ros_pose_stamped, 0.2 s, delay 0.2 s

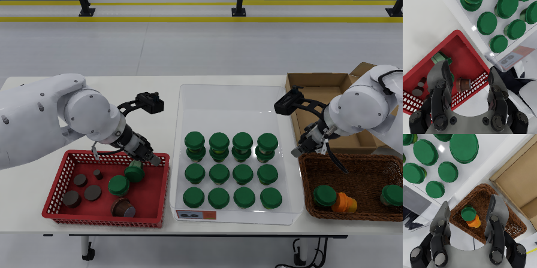R 545 -224 167, 20 20 -96, 70 -71 -1, 68. L 516 163 163, 13 -36 -92, -64 -74 20, 65. Camera 153 18 773, 57 2 -82, 1 -100 -2
right_pose: {position: {x: 0.5450, y: -0.2240, z: 0.1674}, orientation: {x: -0.916, y: -0.375, z: -0.132, w: 0.057}}
right_gripper: {position: 0.0677}
left_pose: {position: {x: 0.5164, y: 0.1630, z: 0.1635}, orientation: {x: 0.926, y: -0.324, z: 0.124, w: 0.152}}
left_gripper: {position: 0.0647}

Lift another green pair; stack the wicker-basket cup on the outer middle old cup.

right_pose: {position: {x: 0.5110, y: -0.2623, z: 0.1705}, orientation: {x: -0.892, y: -0.424, z: -0.140, w: 0.070}}
right_gripper: {position: 0.0661}
left_pose: {position: {x: 0.5167, y: 0.1679, z: 0.1563}, orientation: {x: 0.942, y: -0.308, z: 0.111, w: 0.079}}
left_gripper: {position: 0.0656}
